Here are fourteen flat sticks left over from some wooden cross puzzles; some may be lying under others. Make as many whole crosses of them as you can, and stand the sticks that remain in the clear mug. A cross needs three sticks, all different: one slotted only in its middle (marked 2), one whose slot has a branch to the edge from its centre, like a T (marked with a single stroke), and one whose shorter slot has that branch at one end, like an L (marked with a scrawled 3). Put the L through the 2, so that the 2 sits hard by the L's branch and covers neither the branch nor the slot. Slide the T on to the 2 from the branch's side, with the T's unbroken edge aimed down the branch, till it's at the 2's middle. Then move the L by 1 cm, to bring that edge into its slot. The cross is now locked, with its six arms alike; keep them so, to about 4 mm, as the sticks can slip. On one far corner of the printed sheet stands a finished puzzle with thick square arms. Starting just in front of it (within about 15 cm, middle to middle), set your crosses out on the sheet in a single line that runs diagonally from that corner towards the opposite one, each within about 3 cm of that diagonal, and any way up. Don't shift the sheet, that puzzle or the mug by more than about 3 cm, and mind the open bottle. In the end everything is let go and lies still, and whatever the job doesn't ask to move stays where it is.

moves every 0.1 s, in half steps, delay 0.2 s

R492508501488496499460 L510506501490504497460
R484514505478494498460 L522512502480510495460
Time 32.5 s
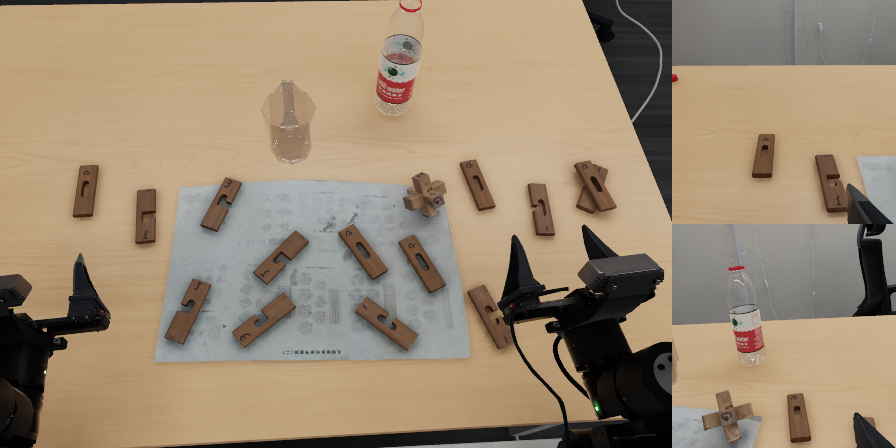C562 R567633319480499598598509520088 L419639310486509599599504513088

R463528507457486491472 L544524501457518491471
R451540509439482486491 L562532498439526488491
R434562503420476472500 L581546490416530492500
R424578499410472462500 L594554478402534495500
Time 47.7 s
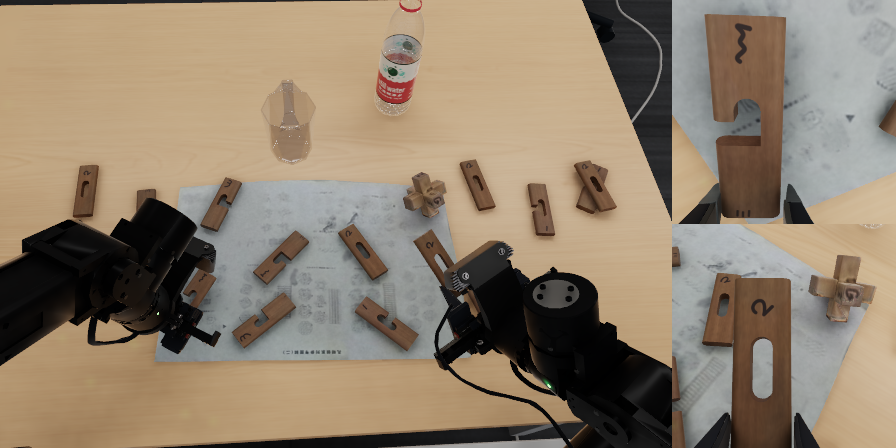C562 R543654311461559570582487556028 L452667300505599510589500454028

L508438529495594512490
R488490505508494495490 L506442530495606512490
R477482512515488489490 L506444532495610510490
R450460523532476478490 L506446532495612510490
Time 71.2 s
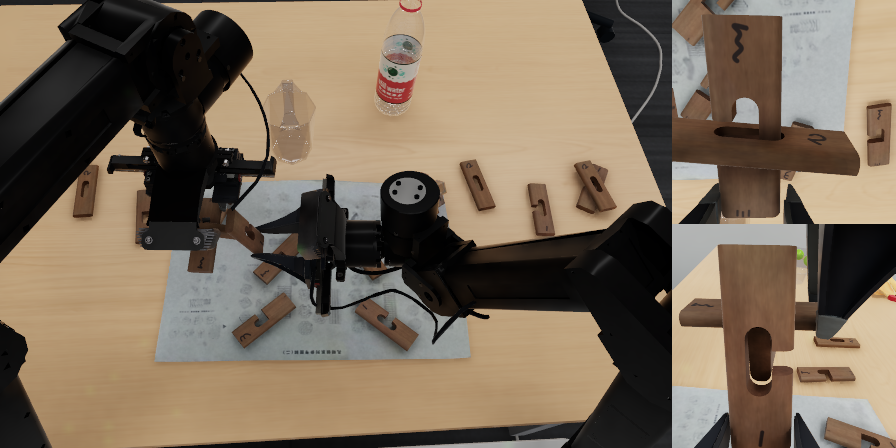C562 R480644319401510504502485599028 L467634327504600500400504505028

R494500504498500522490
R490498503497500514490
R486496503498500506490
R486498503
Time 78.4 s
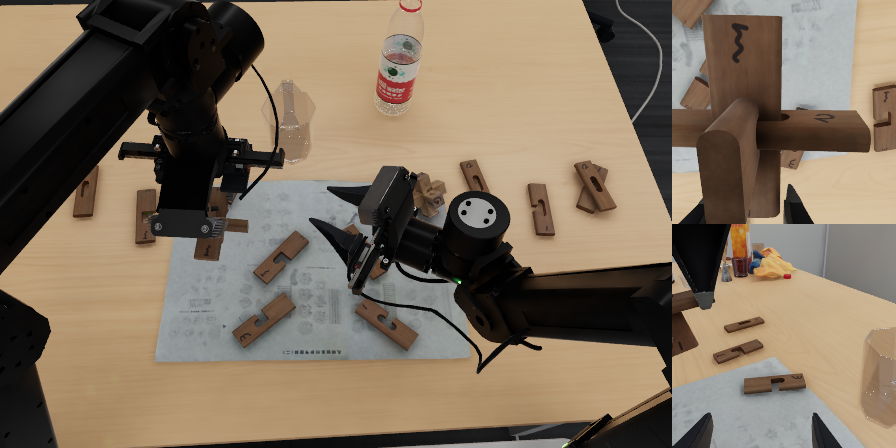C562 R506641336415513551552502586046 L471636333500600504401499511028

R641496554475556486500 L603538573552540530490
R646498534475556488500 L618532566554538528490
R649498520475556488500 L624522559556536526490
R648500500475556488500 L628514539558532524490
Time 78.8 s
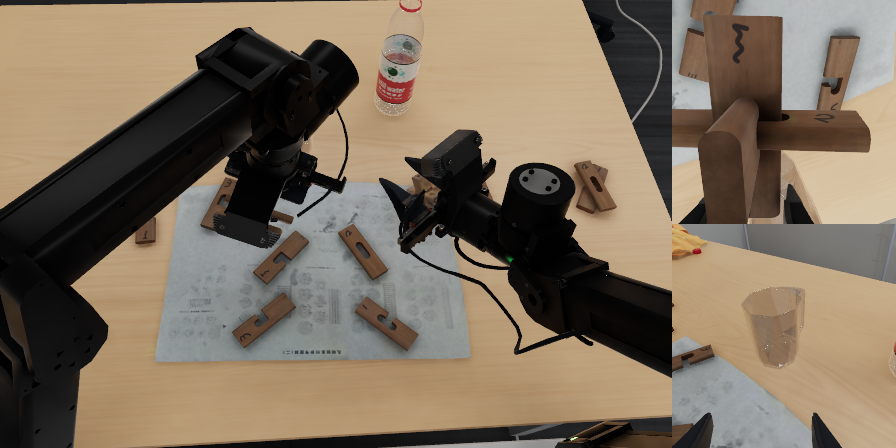C562 R530639345437528572577508564046 L490644343487593533409476533028

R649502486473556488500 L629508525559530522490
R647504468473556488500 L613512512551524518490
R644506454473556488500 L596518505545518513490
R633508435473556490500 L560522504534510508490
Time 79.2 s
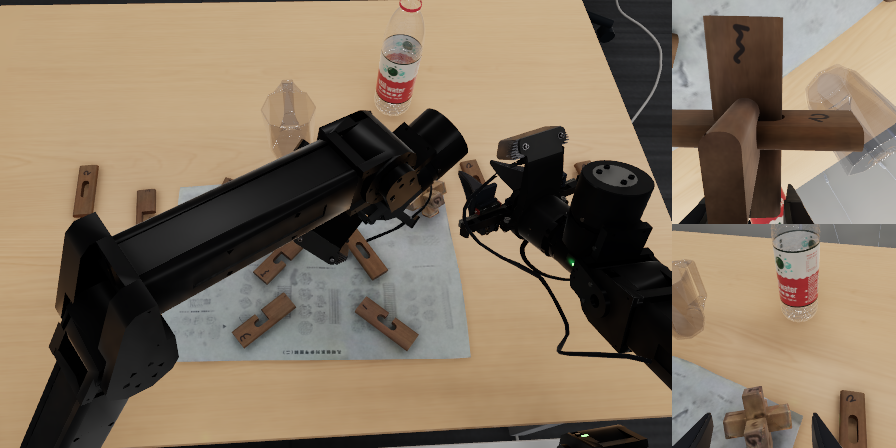C562 R554638343462541583592509538046 L511648346486578561420455539028

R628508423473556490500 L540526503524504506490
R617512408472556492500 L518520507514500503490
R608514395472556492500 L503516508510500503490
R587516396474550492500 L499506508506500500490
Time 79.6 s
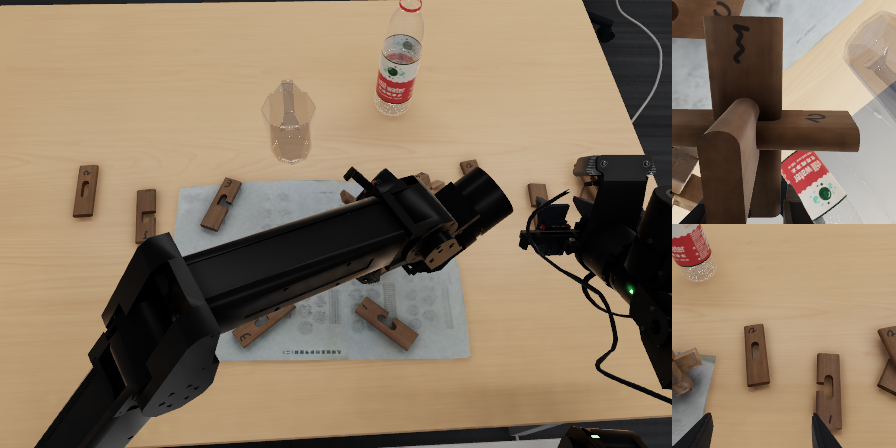C562 R577639331492556583600507505046 L523654345488566574425445537028

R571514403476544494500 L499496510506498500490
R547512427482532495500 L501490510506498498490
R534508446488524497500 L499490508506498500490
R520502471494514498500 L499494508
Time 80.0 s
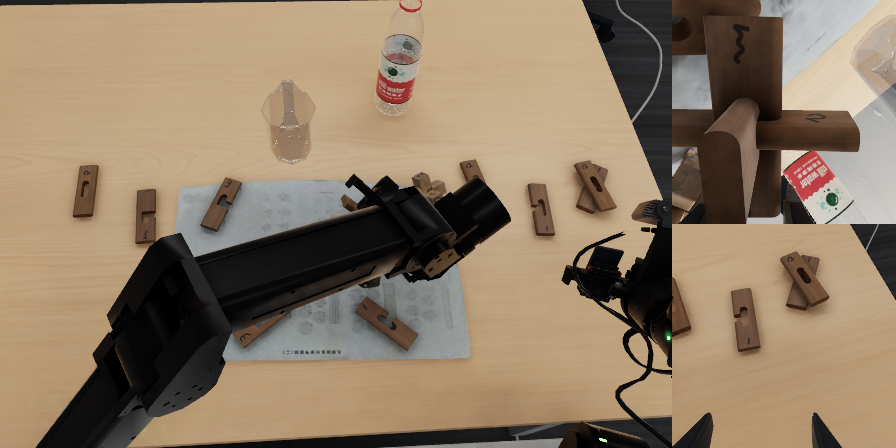C562 R591641313516566573597502477046 L523656345487566574426444537028

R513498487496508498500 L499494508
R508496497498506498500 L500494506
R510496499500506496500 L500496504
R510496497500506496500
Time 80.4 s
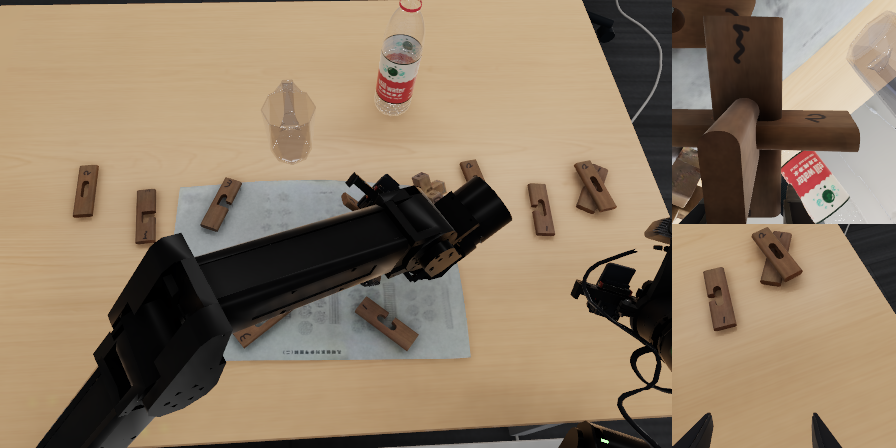C562 R593642308520569569596501471046 L523656345487564575426443535028

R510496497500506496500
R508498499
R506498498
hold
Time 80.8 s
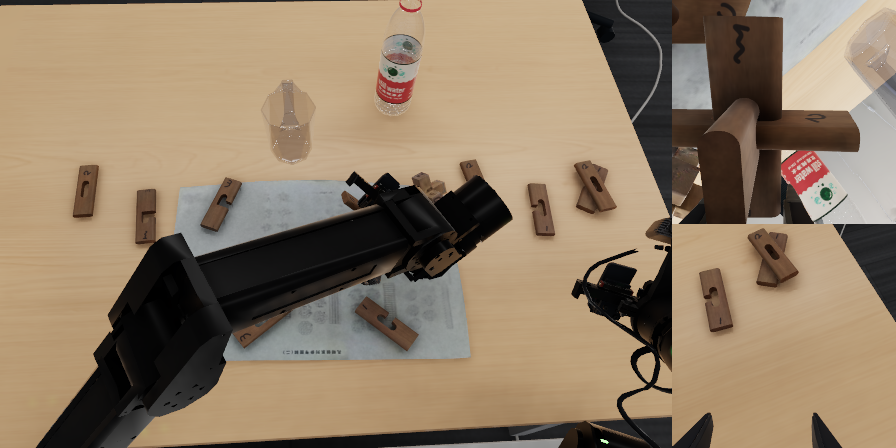C562 R594642308522569569595500470046 L523655345487564576426443535028

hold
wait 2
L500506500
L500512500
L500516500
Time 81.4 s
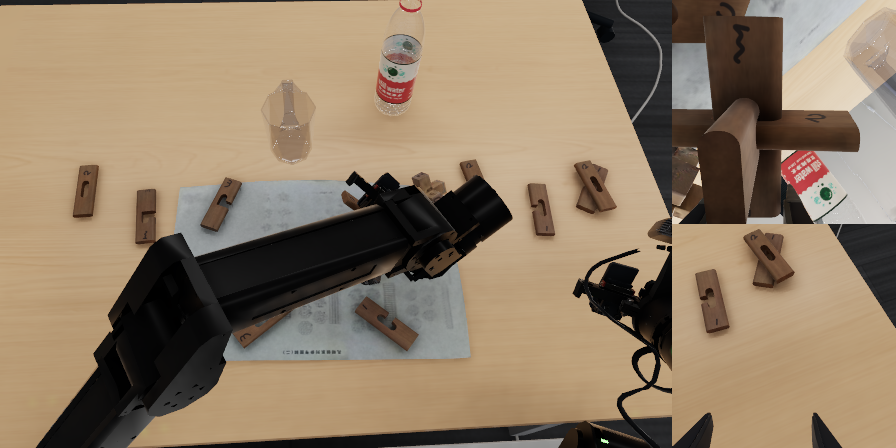C562 R594642308523569569595499469046 L523655346487564576426443535028

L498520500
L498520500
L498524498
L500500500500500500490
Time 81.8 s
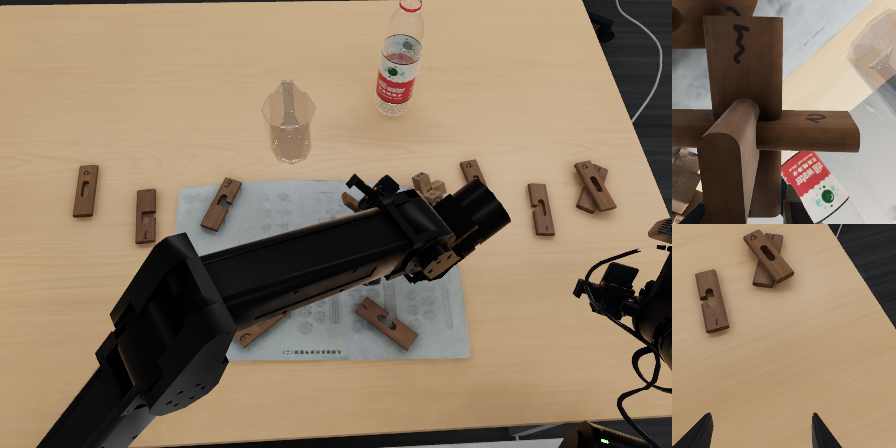C562 R594642308523569569595499469046 L523657346486562577426442533028

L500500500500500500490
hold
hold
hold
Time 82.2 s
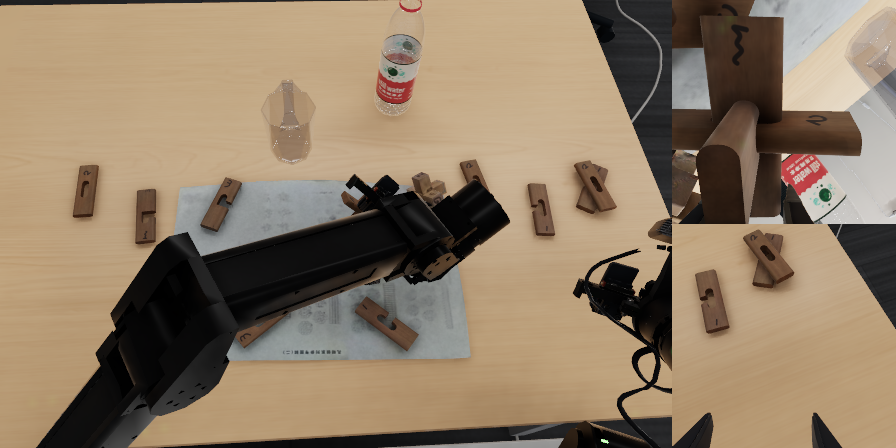C562 R594642308523569569595499469046 L523657346486561578426442533028

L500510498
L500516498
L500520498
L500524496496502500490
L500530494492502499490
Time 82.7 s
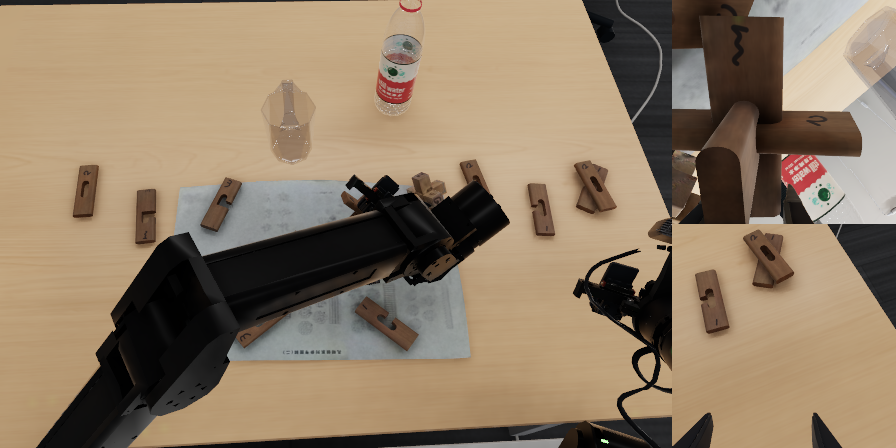C562 R594642308523569569595499469046 L523657347486560579426441531028

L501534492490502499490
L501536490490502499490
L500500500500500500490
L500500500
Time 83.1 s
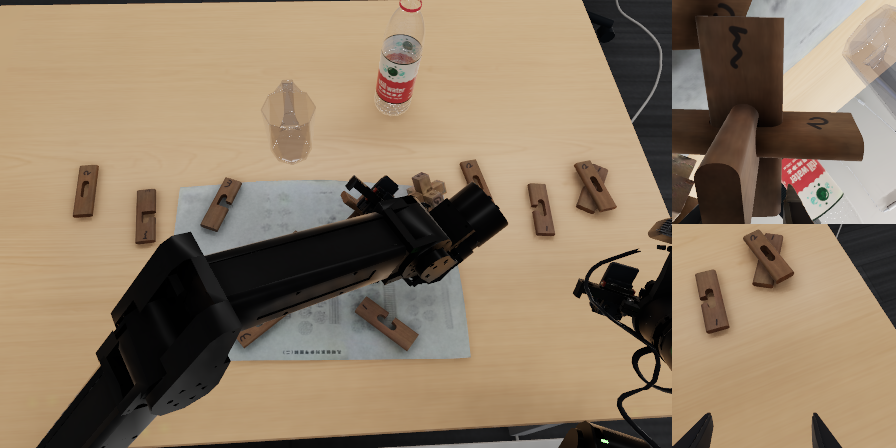C562 R594642308523569569595499469046 L523658347485559580425441530028

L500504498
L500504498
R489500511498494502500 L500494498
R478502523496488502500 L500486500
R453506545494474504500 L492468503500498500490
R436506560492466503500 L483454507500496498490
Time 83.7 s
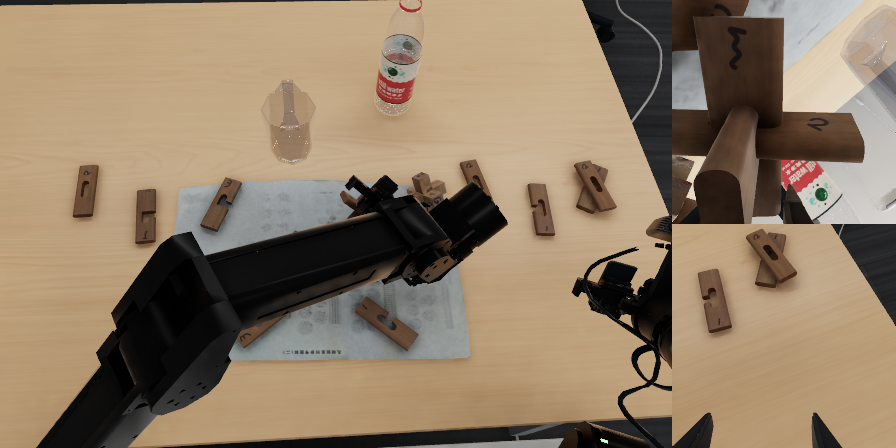C562 R592642310520570568596499472046 L523657348485559579426440530028

R407512570490458503500 L451446517500488498490
R387516572490454503500 L426440525500480498490
R373522561490456501500 L392454531500472498490
R370526551492458501500 L370470531500468500490
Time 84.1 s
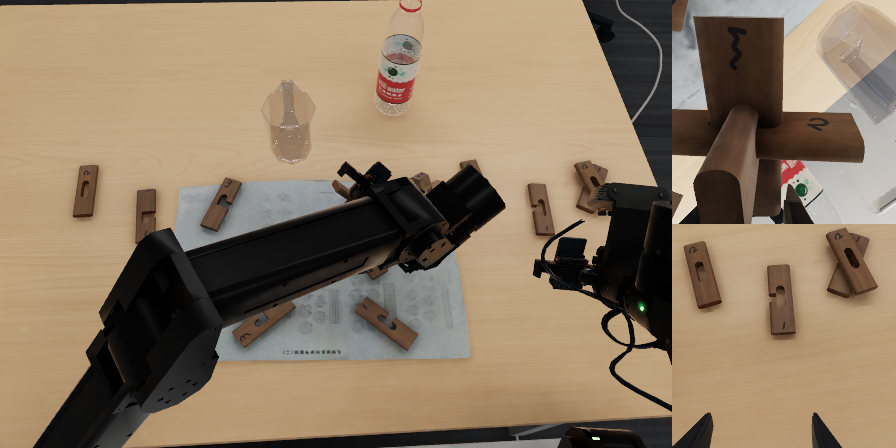C562 R579645320503576565600500496046 L518651350481559578425440527028

R367530535492460499500 L360476526502466500490
R364534523492460497500 L358478520502464498490
R363536507492460497500 L373480509504468498490
R364540495492462497500 L386482502504470498490
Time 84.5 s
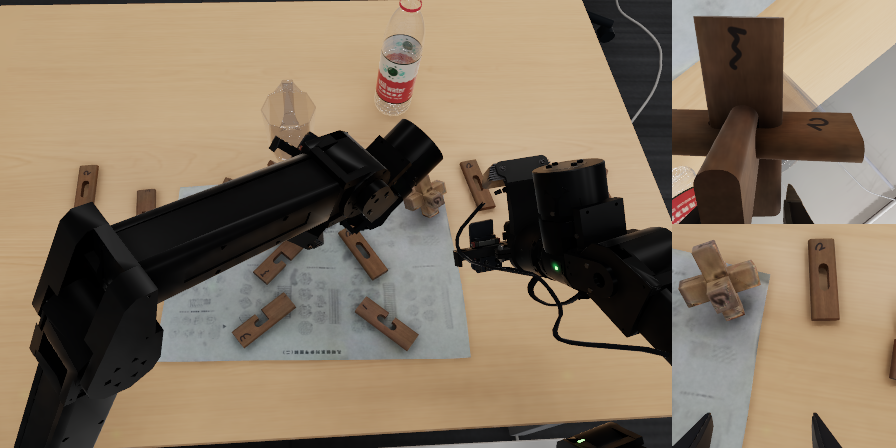C562 R553651328485581557597500525046 L493646356466560572421440512028

R381538486494468496500 L420486498502478500490
R395534481496474496500 L444488498502486500490
R429524483498482498500 L474492496502494500490
R451516487500488500500 L490492497
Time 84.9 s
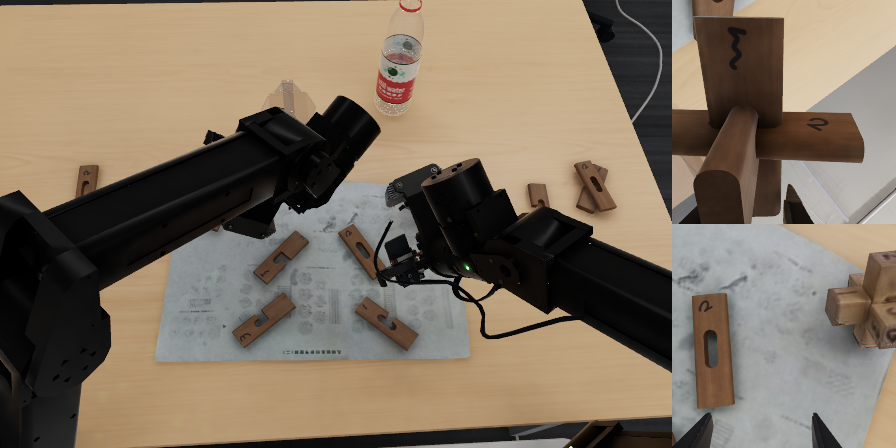C562 R527660325474585546586499550046 L473644357453559566420440497028

R478508494 L498490498
R490502497 L498492498
L498492498
L500492498
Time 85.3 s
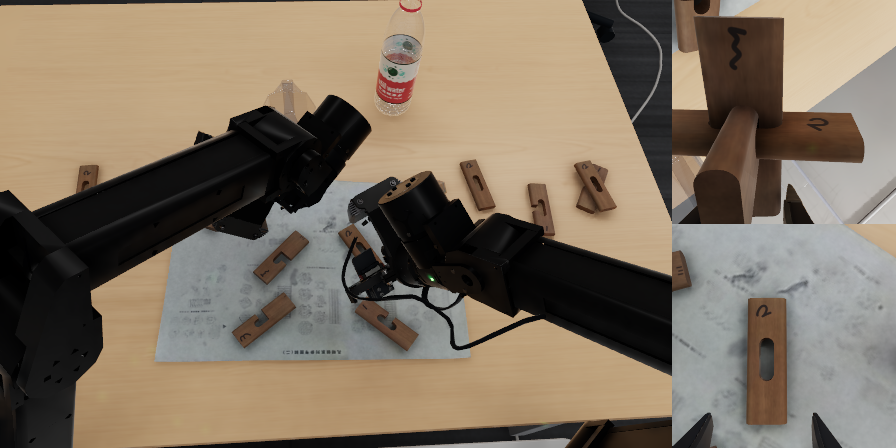C562 R521662324472585544583499555046 L472644357453559565420440497028

L500492500
L500496500
hold
hold
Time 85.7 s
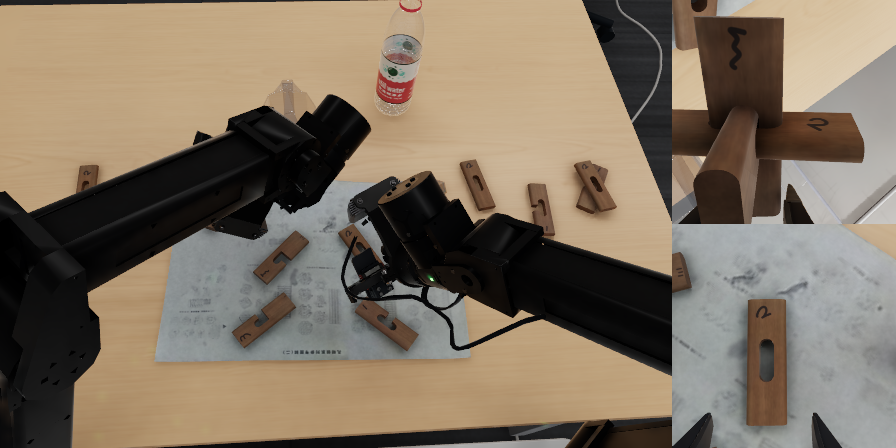C562 R521662324472585544583499555046 L472643357453559566420440496028

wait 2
R498520502
R498536502
R498532502
R498524504
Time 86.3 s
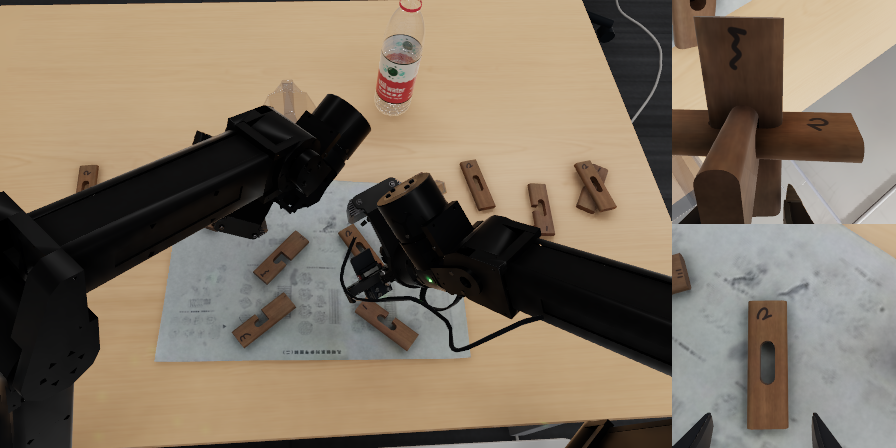C562 R520665324472585544584499555046 L472643357453559566420440496028

R496522506500498500500
R498526502
R498522502
R498514502
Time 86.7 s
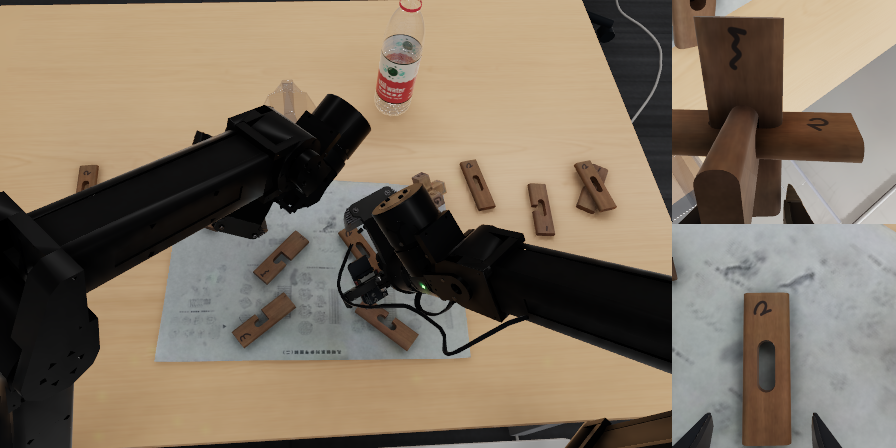C562 R520669324472585544584499555046 L472643357453559566420440496028

R500512500
R500516500
R502520498
R500518500
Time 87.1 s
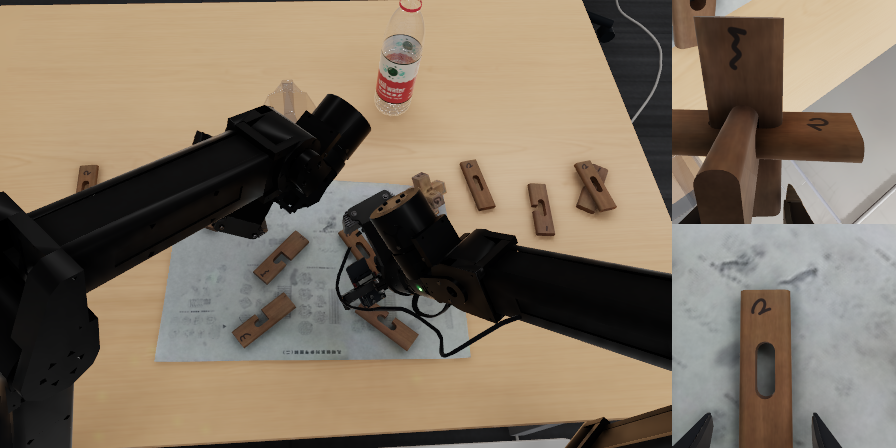C562 R520672325472585544584499555046 L472643357453559566420440496028

R500512500
R500506500
hold
hold
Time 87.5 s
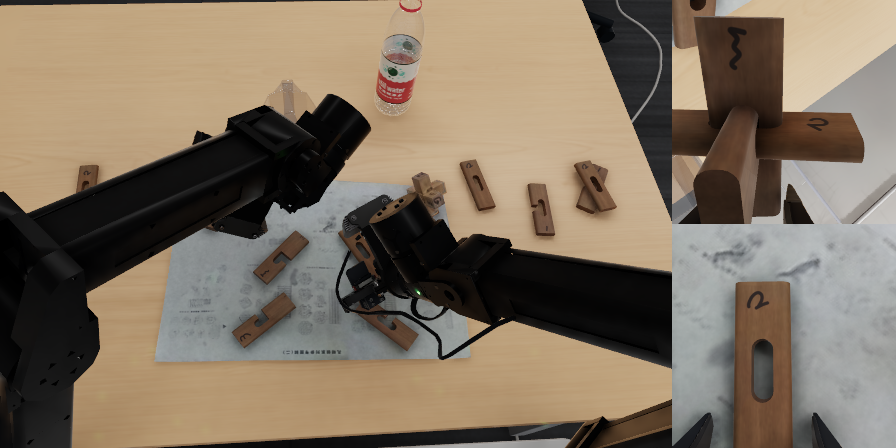C562 R520674325472585544584499555046 L472643357453559566420440496028

hold
hold
hold
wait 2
R500502500500498500460
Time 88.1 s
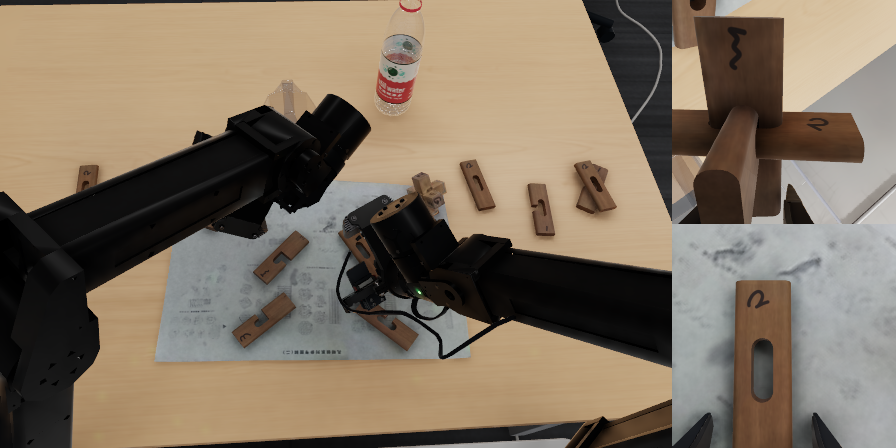C562 R520674325472585544583499555046 L472643357453559566420440496028

R500504500500498500460
R500504500500500500468
R500502498500500500472
R500502498500500500472
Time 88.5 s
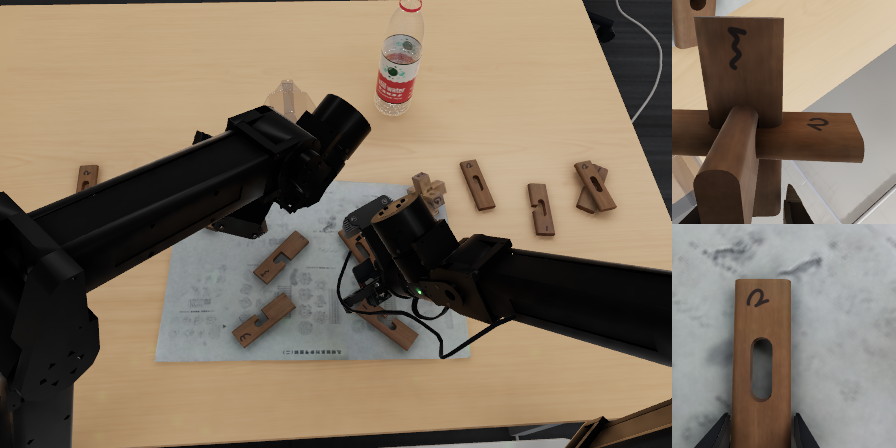C562 R520674325471585544583499556028 L472643357453559566420440496028

R500502498500500500472
R500502496
R500502496
R500502496
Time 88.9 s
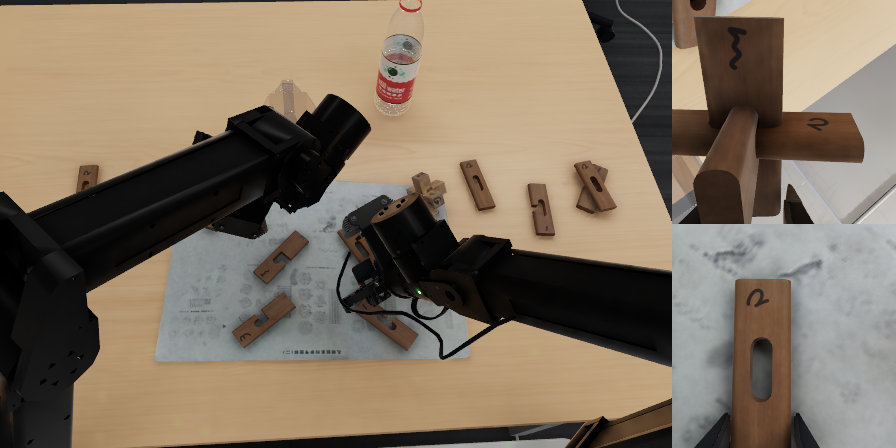C562 R520674325471585544583499556028 L472643357453559566420440496028

hold
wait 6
R500492498
R500484498
R508462505500502500490
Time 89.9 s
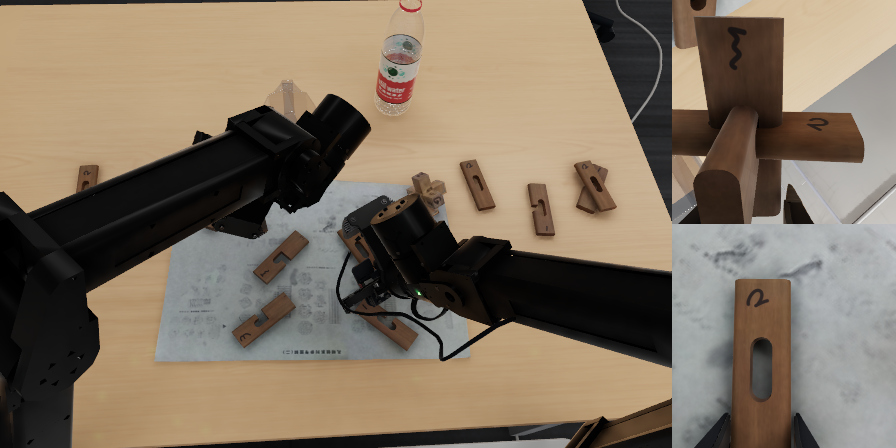C562 R520674324471585544583499556028 L472643357453559566420440496028

R511440513504504504490
R530416526510512507490
R552408530511518509490
R582408530515524509490
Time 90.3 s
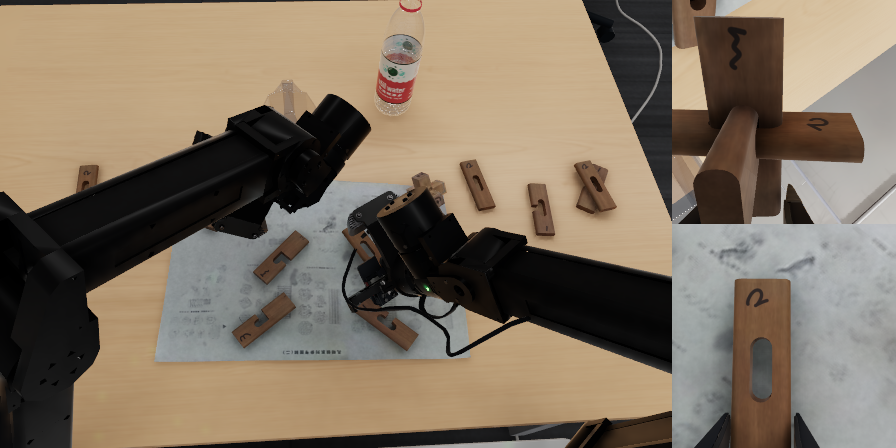C562 R522668324472586543583500555028 L472643357453559566420440496028

R601412525517528511490
R611418514519532509490 L516500499500504500490
R616424504522532508490 L532500500498506500490
R621438490520534505490 L566504497496516500490
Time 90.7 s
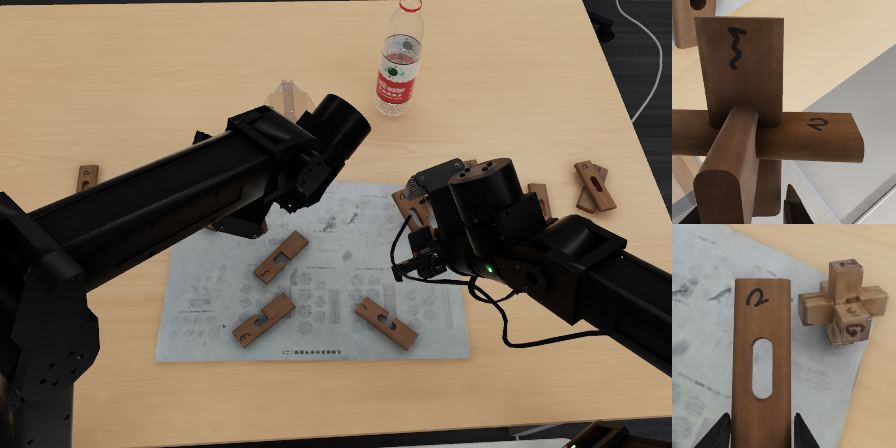C562 R541651327475579556592502538028 L473643357453559566420440496028

R624448481518536503490 L591514492494522502490
R623468462514538501490 L622518480492530501490
R622480450512540499490 L638520474490536501490
R604492447508538499490 L641524462488538503490
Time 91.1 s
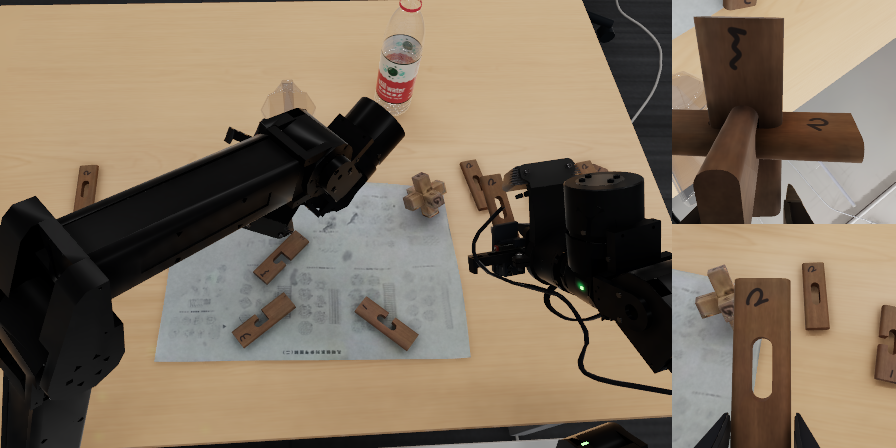C562 R561642323486573567598502518028 L486641356460558571419441503028

R586496448506534496490 L637528457488536505490
R559498462506524496490 L613540458490530505490
R540498475504518496490 L591550458490526503490
R521494491504508498490 L556558474492518503490
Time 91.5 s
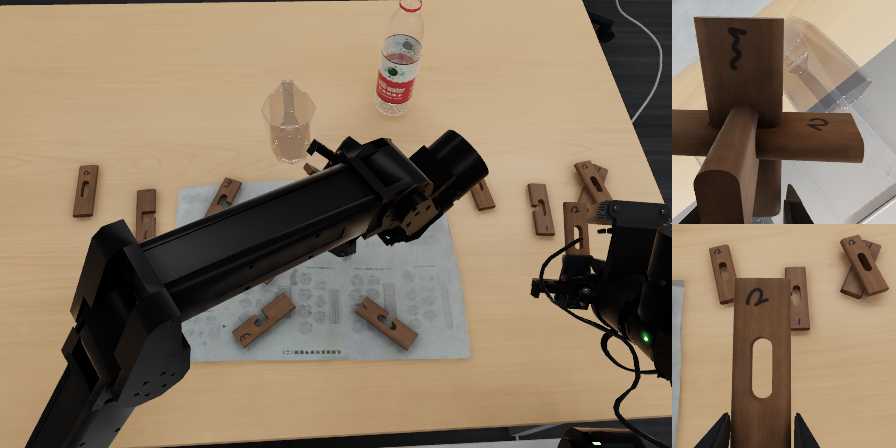C562 R581642311505570571600501492028 L515644349478561576423441525028

R510490503504504498490 L535558484494512502490
R503488508506502498490 L515550493496506502490
R505488508506502496490 L506544496
R507488509506502496490 L504528496
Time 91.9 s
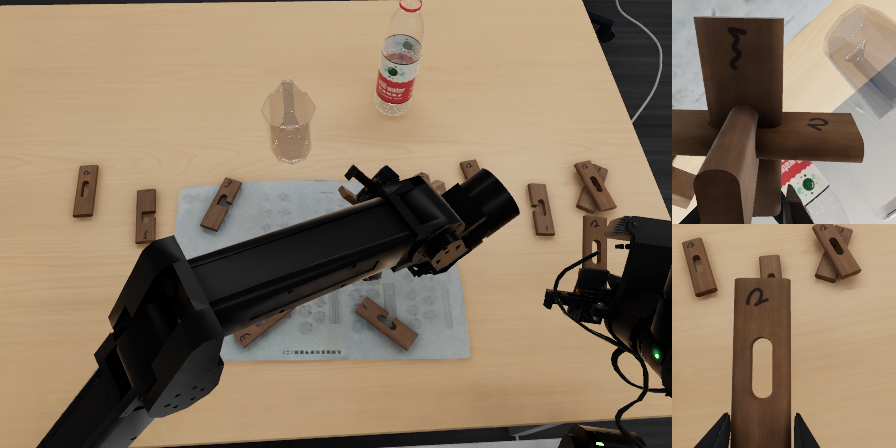C562 R583643309507571570599501489028 L522652345483562576426441532028

R507486509506502496490 L504520496
R505486508 L504516496
R504490506 L502516496
R502492504 L502514496
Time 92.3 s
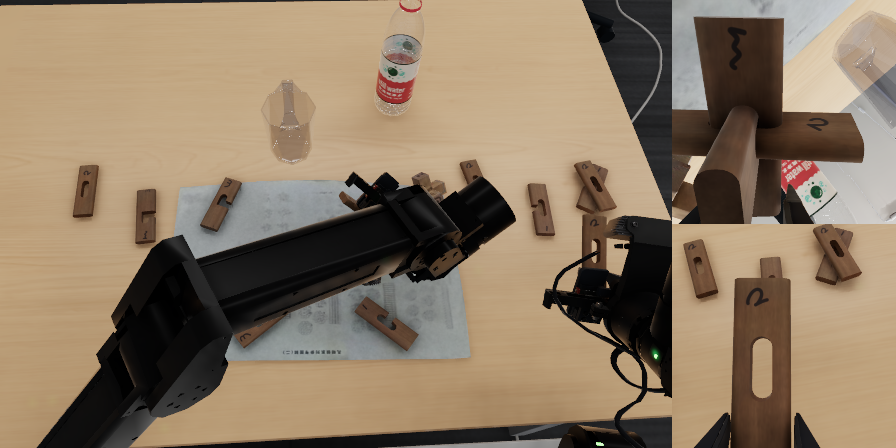C562 R583643310508570571599501488028 L522654345483562577426441532028

R502496502 L502514496
L502512498
L502508498
L500504498
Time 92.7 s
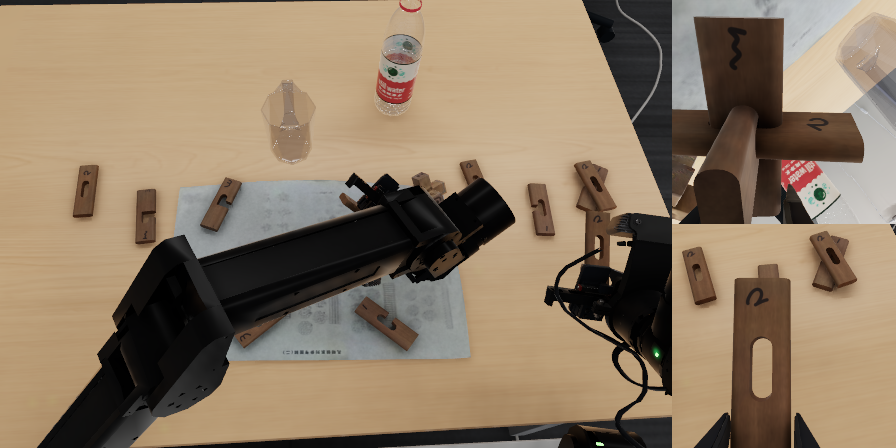C562 R583642310508569572599500488028 L522655345484563576426441533028

hold
hold
hold
hold
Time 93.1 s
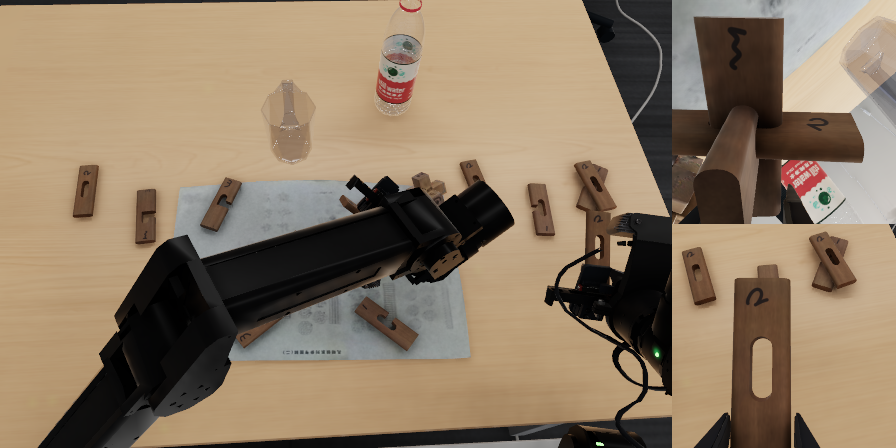C562 R584642310508569572599500488028 L522656345484563576426441534028

L500504500
L500510500
L500514500
L502516502
L502512502
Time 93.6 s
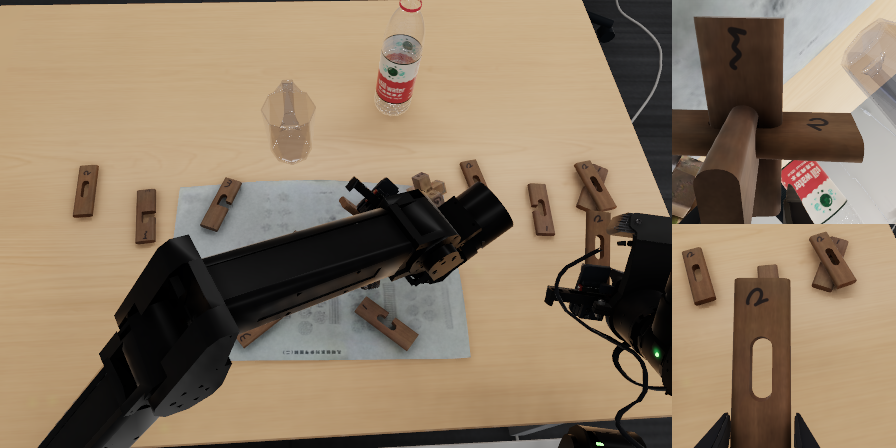C562 R584642310508569572599500488028 L522657345484563576426441534028

L500514500
L500516500
L500518502
L500518502
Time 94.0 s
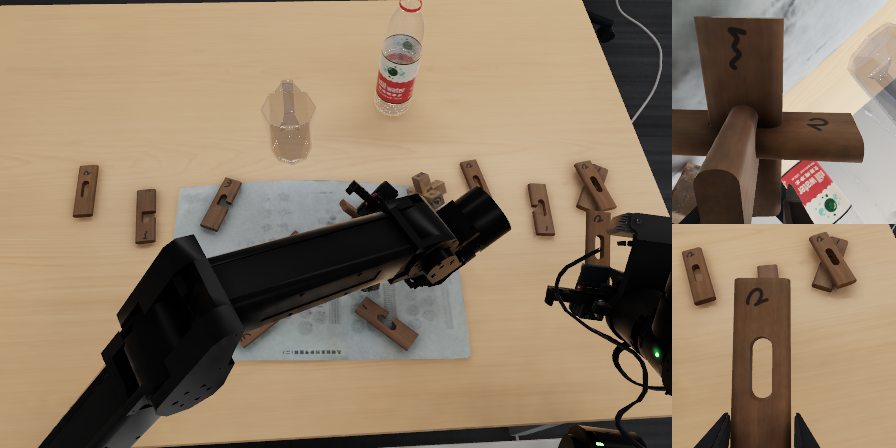C562 R584642310508569572599500488029 L523659345484563576426441534028

L498514502
L496518500
L496524500
L500500500500500500490
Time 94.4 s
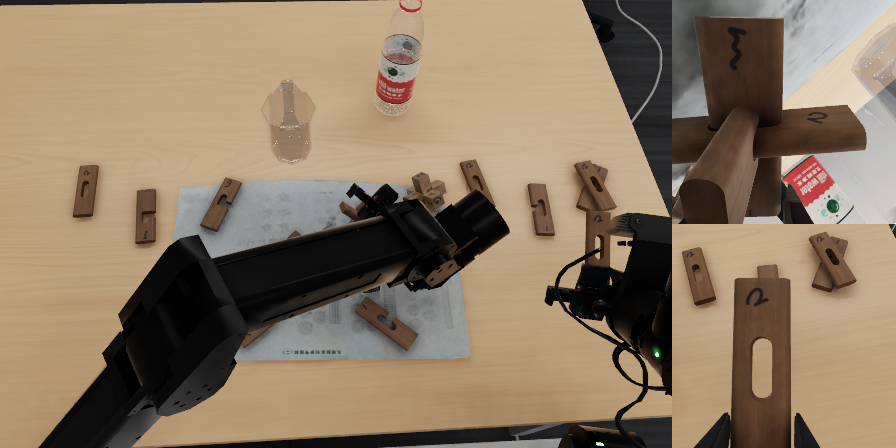C562 R584642310508569572599500488029 L523660345484562577426441533028

hold
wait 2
L498502500500500500519
L498502500500500500519
L502496496500500500516
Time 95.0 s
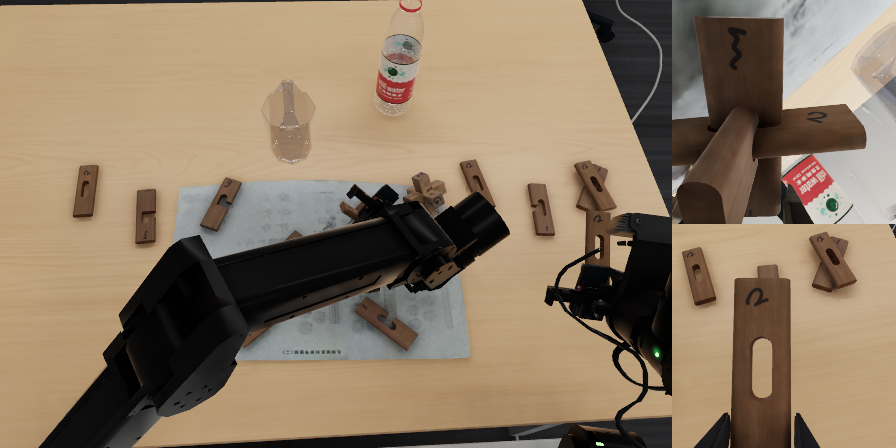C562 R584642310508569572599500488029 L523660345484562577426441532029

L507486492
L511472481500498498500
L516464471500496496500
L510460471501484484500
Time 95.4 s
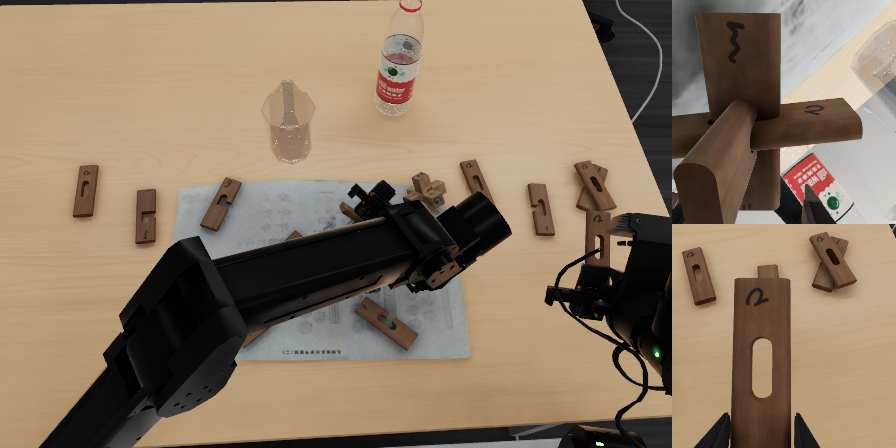C562 R583642310508569572599500488029 L524658343485562577426441533045

L504458474504474472500
L489468487503456452500
L482476497502442436500
L476480504503430422500
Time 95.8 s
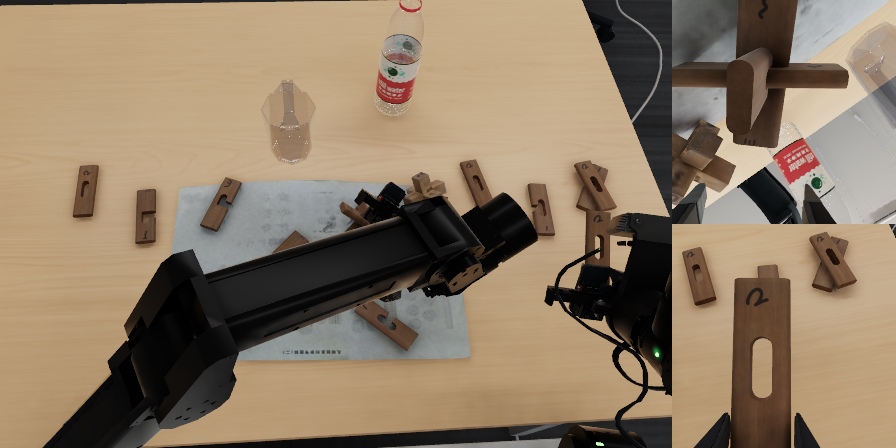C562 R583642310508569572599500488029 L526651339484564575414454521045

L471478508504424414500
L471476510506420412500
L473476508504418414500
L474484504504416416500
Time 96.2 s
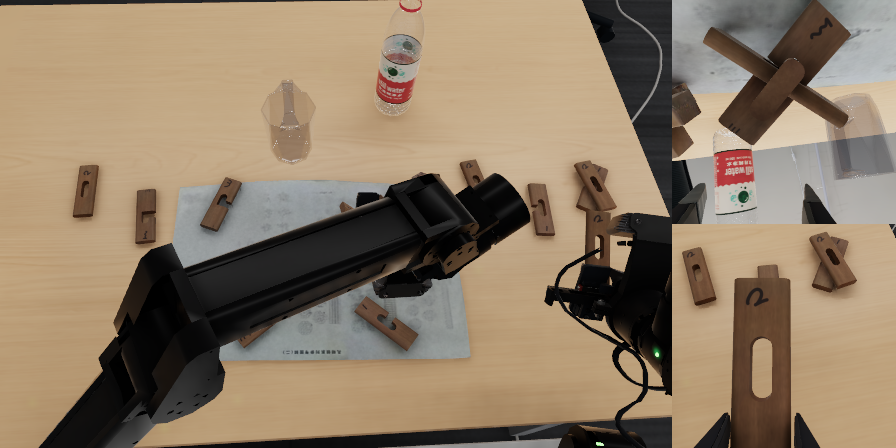C562 R583642310508569572599500488029 L521648340485570569402500478045

L474486504502412418500
L474490504502410420500
L474496502499408424500
L474502500499406426500
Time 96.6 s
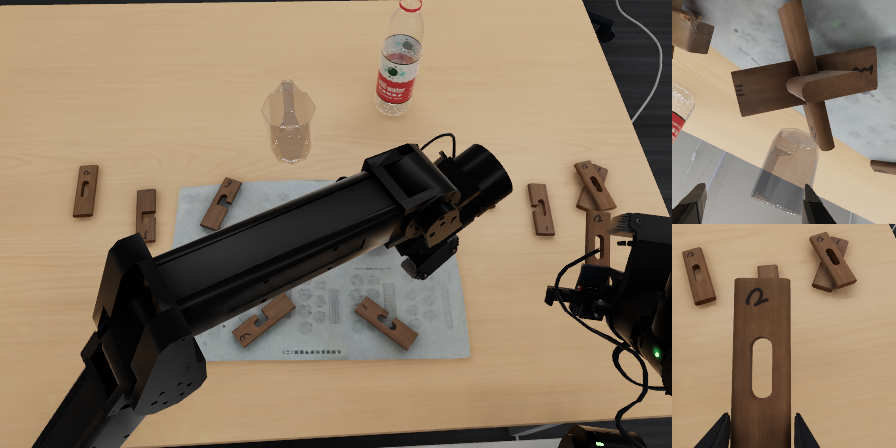C562 R583642310508569572599500488029 L516647341486576563430538439045

L474504498499404428500
L474506498501402432500
L474506498499400434500
L476506496498398438500
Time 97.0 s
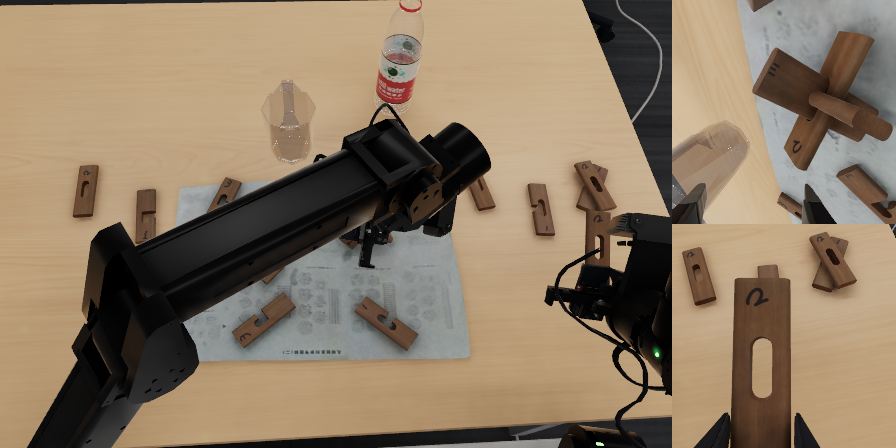C562 R583642310508569572599500488029 L511649341486583553504554416045

L476502496498396440500
L478502496500394442500
L476504494500394446500
L478502494500392448500
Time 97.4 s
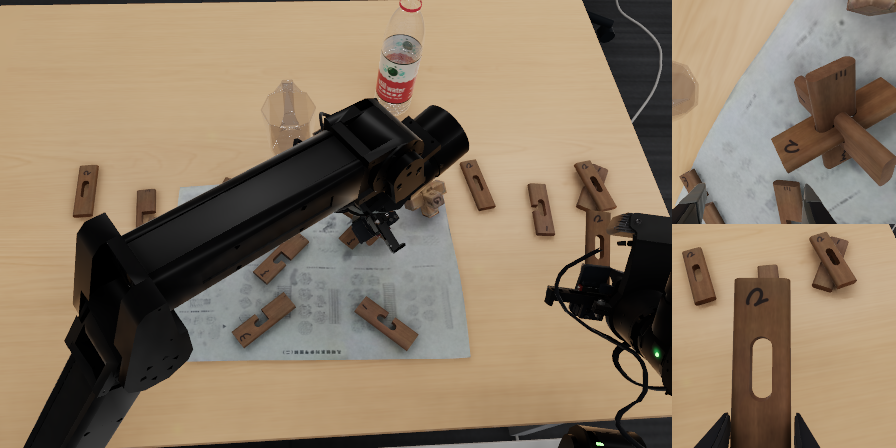C562 R583642310508569572599500488029 L507650340486589544562543434045

L476500494497390452500
L476498494497390454500
L478500492499388458500
L479502490497388462500
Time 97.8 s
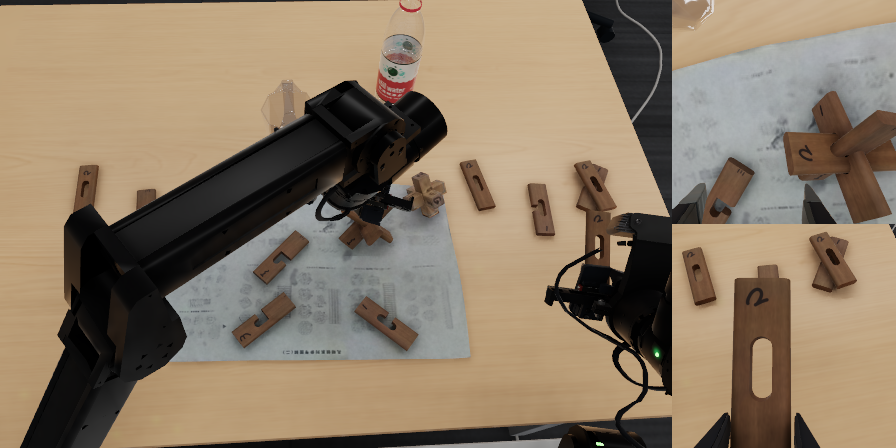C562 R583642310508569572599500488029 L503651339488594533599514497045

L479500490497386464500
L478504492496386468500
L478510492494386472500
L481518491492384475500
